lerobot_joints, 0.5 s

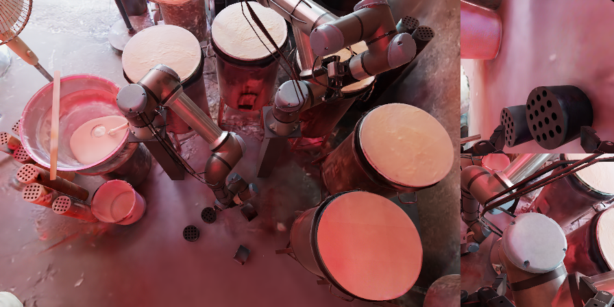R joints -65 -139 123 -49 -105 -69, -6 -380 1040, 28 41 -87, 94 5 33, 88. L joints -39 31 51 -136 -135 47, -284 34 113, -29 76 -58, 20 -54 -82, 88. Camera -571 -51 1834, 37 -1 -93, -3 -100 0
{"right_j1.pos": -65.1, "right_j2.pos": -138.5, "right_j3.pos": 123.3, "right_j4.pos": -48.8, "right_j5.pos": -104.7, "right_j6.pos": -68.9, "right_grip.pos": 100, "left_j1.pos": -38.8, "left_j2.pos": 30.9, "left_j3.pos": 50.9, "left_j4.pos": -135.6, "left_j5.pos": -134.6, "left_j6.pos": 46.8, "left_grip.pos": 100}

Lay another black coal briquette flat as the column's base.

{"right_j1.pos": -65.1, "right_j2.pos": -138.5, "right_j3.pos": 123.3, "right_j4.pos": -48.8, "right_j5.pos": -104.7, "right_j6.pos": -68.9, "right_grip.pos": 100, "left_j1.pos": -41.6, "left_j2.pos": 22.6, "left_j3.pos": 60.1, "left_j4.pos": -154.2, "left_j5.pos": -112.5, "left_j6.pos": 29.2, "left_grip.pos": 100}
